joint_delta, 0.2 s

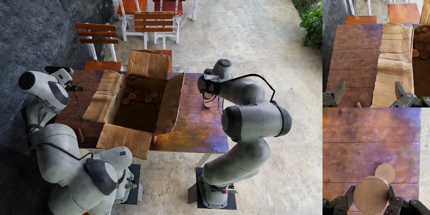R joints 14 3 -12 -135 2 142 0, 530 -266 164, 9 2 -100, 0 -100 -2, 60. L joints 22 -41 16 -148 -9 132 42, 379 526 389, 49 -1 -87, -2 -100 0, 87. Camera -188 20 1242, 49 2 -87, 5 -100 0

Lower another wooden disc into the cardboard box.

R520421513522456404580480 L500500500500500500500501
